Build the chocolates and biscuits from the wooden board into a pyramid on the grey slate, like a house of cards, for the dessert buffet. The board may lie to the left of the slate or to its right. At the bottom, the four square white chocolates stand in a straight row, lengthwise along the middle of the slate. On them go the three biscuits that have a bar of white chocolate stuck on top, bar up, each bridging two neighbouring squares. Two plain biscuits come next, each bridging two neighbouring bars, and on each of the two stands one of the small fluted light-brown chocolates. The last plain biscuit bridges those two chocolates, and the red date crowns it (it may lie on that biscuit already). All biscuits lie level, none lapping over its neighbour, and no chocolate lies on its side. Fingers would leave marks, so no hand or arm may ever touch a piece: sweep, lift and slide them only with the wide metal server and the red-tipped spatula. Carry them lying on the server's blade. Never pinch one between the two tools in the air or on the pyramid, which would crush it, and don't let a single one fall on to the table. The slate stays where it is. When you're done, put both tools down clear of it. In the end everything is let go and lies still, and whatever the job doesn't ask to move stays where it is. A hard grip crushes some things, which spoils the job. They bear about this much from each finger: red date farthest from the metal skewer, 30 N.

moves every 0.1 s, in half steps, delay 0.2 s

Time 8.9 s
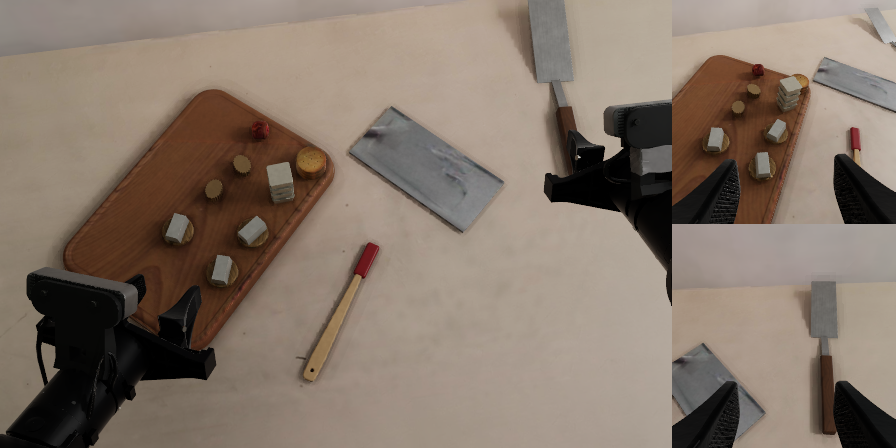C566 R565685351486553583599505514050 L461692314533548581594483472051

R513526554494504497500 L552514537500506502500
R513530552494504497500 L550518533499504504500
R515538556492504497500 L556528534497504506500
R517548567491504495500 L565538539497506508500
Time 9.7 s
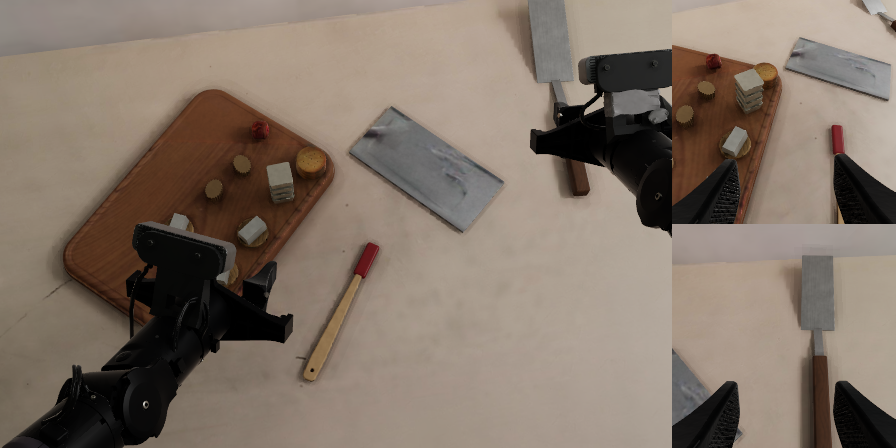C566 R567699369489564576599503511050 L478703324537556575593486465051

R517540543495502495500 L546534520497504506500
R517542541496504497500 L544538518499504506500
R519548543494504497500 L548546517499504508500
R522560549492504497500 L558560518499504510500
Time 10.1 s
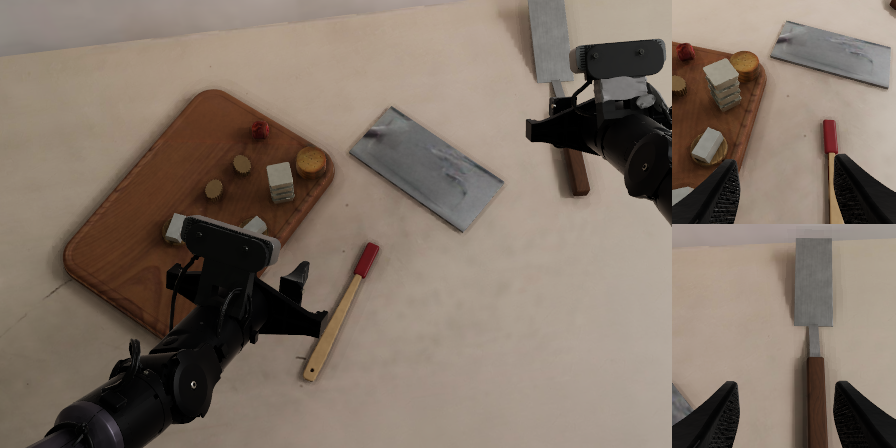C566 R568708375491569572599503510050 L486711327536559572592489463051

R519544537494502497500 L543540512499504508500
R520546533496502497500 L539544509499504508500
R518550533497502496500 L541548508499504508500
R520554535494502497500 L544552506499504508500
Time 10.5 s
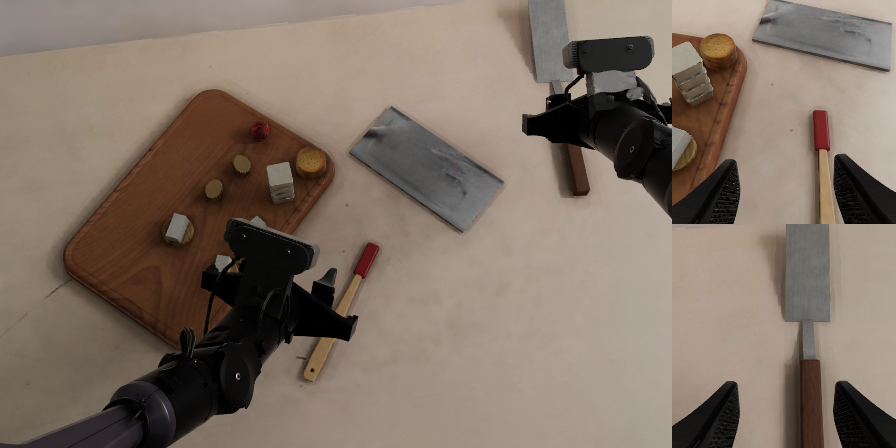C566 R570717381492572569600502509050 L492719329535563570592493460051

R518548531494504497500 L538544505499502508500
R517538524 L532536504501502506500
R515530520498502500500 L526530503501502506500
R514524516498502498500 L522526503
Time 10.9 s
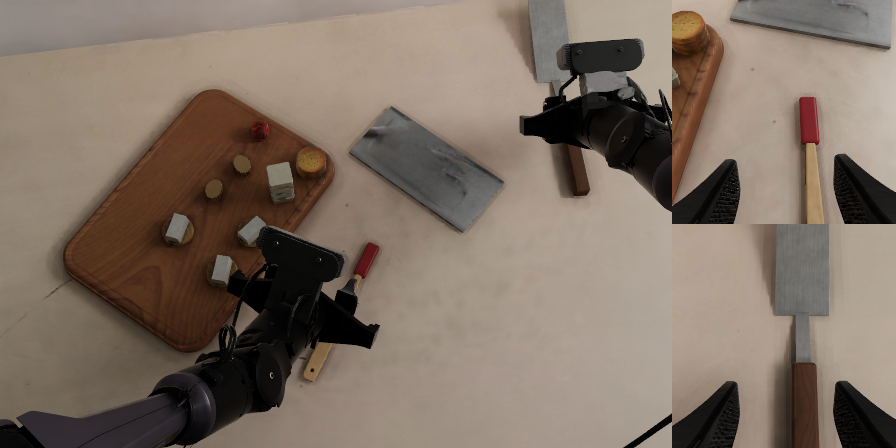C566 R572726385493575566600502508050 L498727329533566568591496458051

R514520516 L520520503
R512516514 L518516502502502502500
R512514514500502500500 L518514502
R512512514 L516512502502500502500
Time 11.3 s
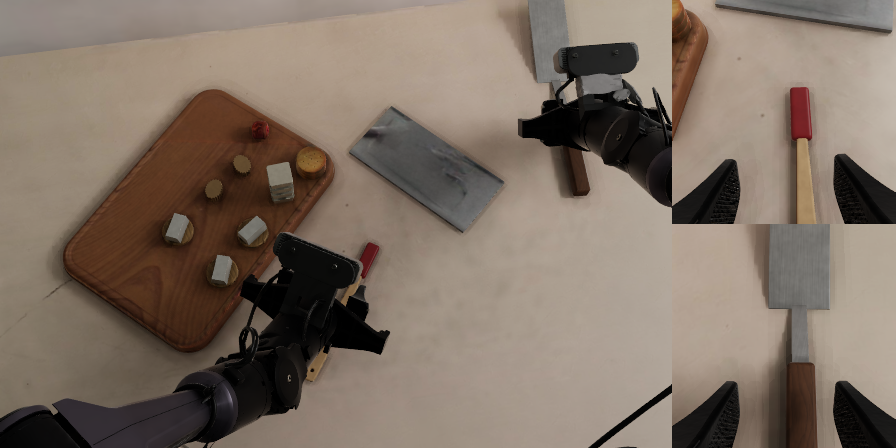C566 R572731386494577564600501508050 L500732329532567567591499457051

R513510512 L516512502
R513512510500502498500 L516512502502500502500
R511508510 L512508502
R511502510 L510502503
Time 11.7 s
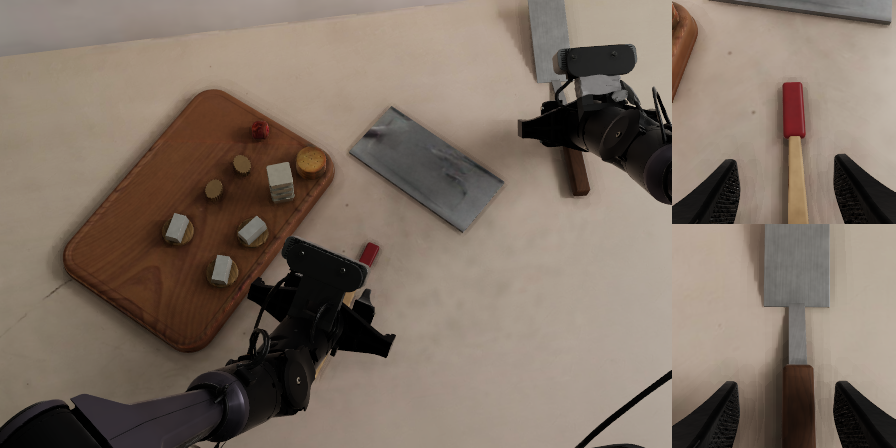C566 R573734387494577563600501508050 L502735329532568567590500457051

R511498508 L508500503
R509496507 L508498503
R509496507 L506500503
R509496507 L506500503
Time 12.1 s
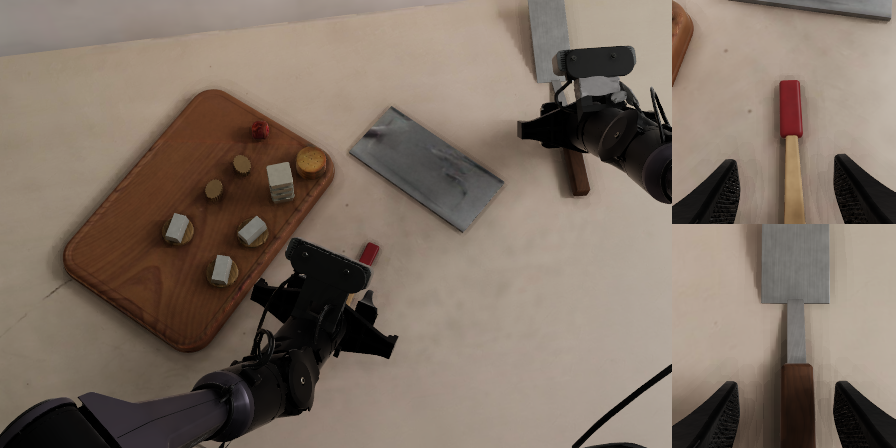C566 R573735388494578563600501508050 L502735329531568567590500457051

R507496507 L506500501
R505498505 L504500501
hold
hold
